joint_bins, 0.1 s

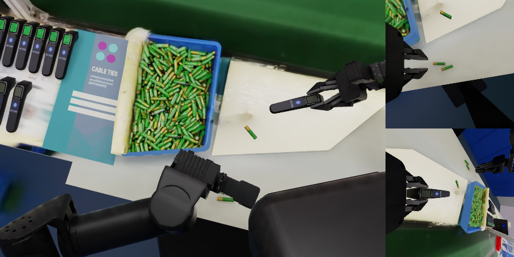R joints -7 -44 20 -77 -1 -9 75, 377 -261 46, 0 72 -69, 100 0 0, 33. L joints -28 43 -85 -132 -52 52 -84, 208 77 62, -6 -9 -99, -83 56 0, 22. Camera 152 117 941, 22 -4 -97, -18 -98 0

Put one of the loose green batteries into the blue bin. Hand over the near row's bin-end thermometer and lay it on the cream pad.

128 128 128 127 128 128 128 148 129 125 126 131 127 129 129 52
